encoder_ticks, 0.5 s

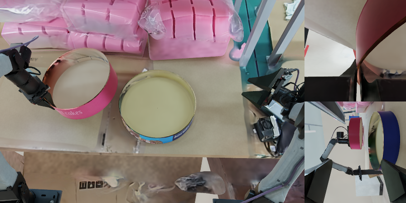R joints -29 132 61 49 -83 68, 420 -383 171, 58 82 -5, -2 -4 -100, 87. L joints 7 114 80 -59 12 -40, 330 333 144, -2 -21 -98, 74 -66 13, 3. Camera -86 -83 987, 47 5 -88, 5 -100 -3
1720,3553,2740,2607,1105,2820,87,2126,3344,2959,1379,2182,1593,3

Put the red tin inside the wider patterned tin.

1720,3553,2740,2607,1105,2820,87,1974,3356,3073,1269,2214,1475,0
